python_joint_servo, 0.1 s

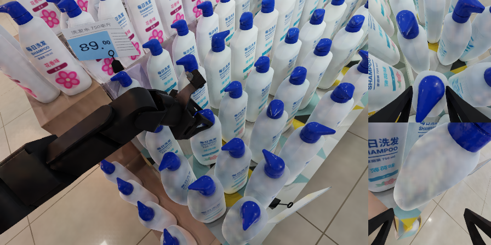R joints -12 -11 -27 -116 15 56 61, 444 -229 135, 80 0 -60, 29 -87 39, 99. L joints 64 -2 -49 53 45 -1 -58, 667 -49 222, 54 -43 -72, -62 -79 1, 46. Camera 440 -205 597, 43 42 -80, 46 -86 -21
right.servo_j([-0.205, -0.195, -0.465, -2.019, 0.258, 0.970, 1.068])
right.gripper.move(0.099)
left.servo_j([1.121, -0.027, -0.852, 0.928, 0.787, -0.022, -1.011])
left.gripper.move(0.046)

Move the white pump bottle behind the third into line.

left.servo_j([1.117, -0.027, -0.855, 0.922, 0.788, -0.021, -1.018])
left.gripper.move(0.052)
